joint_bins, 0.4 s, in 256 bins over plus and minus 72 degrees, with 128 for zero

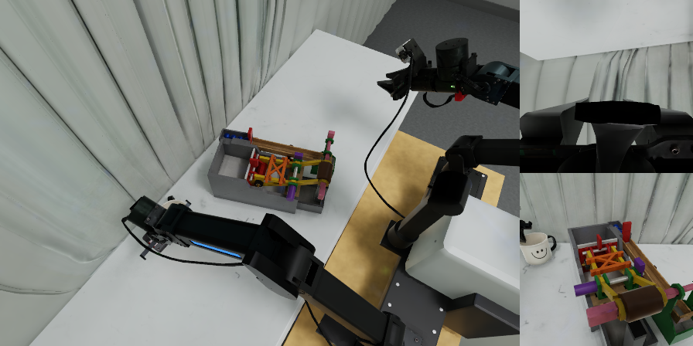R joints -14 41 34 -23 0 1, 281 -317 276, 83 -16 -53, 21 98 3, 43. L joints 8 141 112 -31 8 8, 582 326 83, 49 -6 -87, 3 100 -5, 33. Camera 192 420 874, 30 -42 -86, -83 -56 -1

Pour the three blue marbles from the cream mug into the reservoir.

128 128 128 128 128 128 132 128 132 131 129 128 128 101
